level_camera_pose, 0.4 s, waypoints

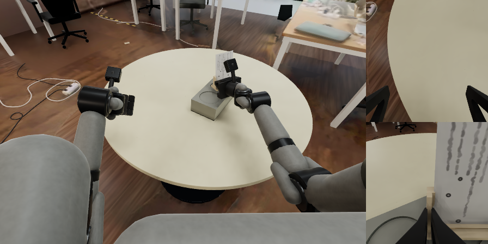R 150 441 658, -45 31 84, 88 1 47, 4. L -235 422 499, -14 65 74, 98 20 1, 89. Base. Camera 558, 1 72 69, 100 -1 0
R537610414455531584588501547004 L441606375486565574598520501089 B500500500

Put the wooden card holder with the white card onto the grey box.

R535611416456531584589500546000 L441605375485565575598521502089
